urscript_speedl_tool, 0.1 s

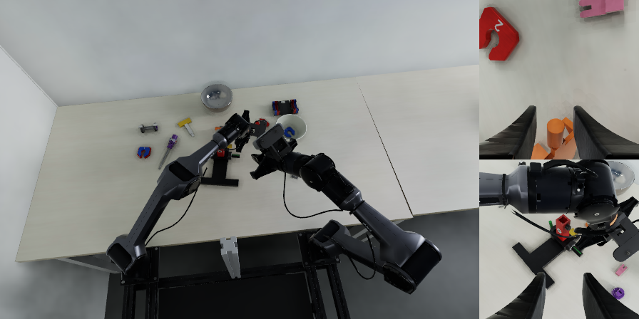R 50 704 396, -52 65 55, 74 2 67, 29. L 7 938 622, 9 90 42, -21 43 -88, 30. Camera 998, -1 88 47, 100 1 0

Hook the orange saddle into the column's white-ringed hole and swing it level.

speedl(in_tool([0.000, 0.000, 0.000, 0.00, 0.00, 0.00]), a=5) # right
rq_move(177) # right
speedl(in_tool([0.000, 0.000, 0.000, -0.02, -0.01, 0.00]), a=5) # left
rq_move(186) # left
